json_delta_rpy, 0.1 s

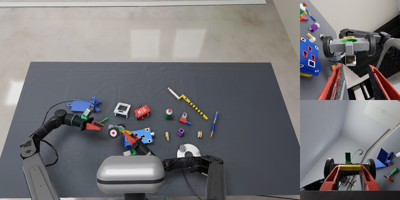R 383 59 201, 69 69 22, 49 -22 -84, 36. L 414 201 191, -32 -94 9, -53 26 81, 37. Camera 65 -30 1208, 45 -3 -89, -3 -100 2

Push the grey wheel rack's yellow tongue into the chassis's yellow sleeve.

{"right": {"position": {"x": -1.4, "y": 0.4, "z": 0.3}, "rotation": {"roll": -0.6, "pitch": -0.6, "yaw": 0.2}, "grip": 0.00}}
